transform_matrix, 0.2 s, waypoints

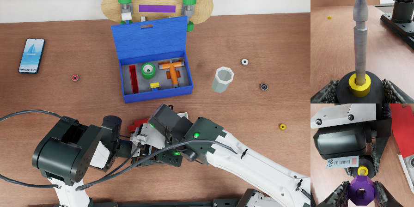R 177 4 145, 9 32 -94, 95 -30 -1, 23. L 177 8 50, -15 -97 -17, -99 16 -1, 47. Camera 23 20 891, 37 0 -93, -3 -100 -1
right matrix: 0.288 0.953 0.094 0.177 0.897 -0.303 0.321 0.004 0.335 -0.008 -0.942 0.145; gripper: 0.023
left matrix: -0.039 -0.987 -0.154 0.177 -0.169 0.158 -0.973 0.008 0.985 -0.011 -0.173 0.050; gripper: 0.047

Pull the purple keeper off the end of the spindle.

right matrix: 0.275 0.953 0.126 0.181 0.887 -0.303 0.350 0.008 0.372 0.016 -0.928 0.159; gripper: 0.000
left matrix: -0.014 -0.988 -0.156 0.175 -0.182 0.155 -0.971 0.009 0.983 0.015 -0.182 0.047; gripper: 0.001
